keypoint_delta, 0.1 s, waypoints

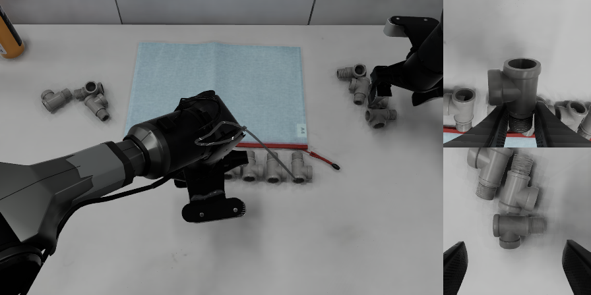R 305 629 423, -11 99 8, 99 11 5, 75. L -44 629 271, -14 98 14, -98 -12 -17, 21. Camera 703, 0 89 46, 100 0 0

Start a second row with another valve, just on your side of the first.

R499500500497499498506499501 L503497499517501506475497497
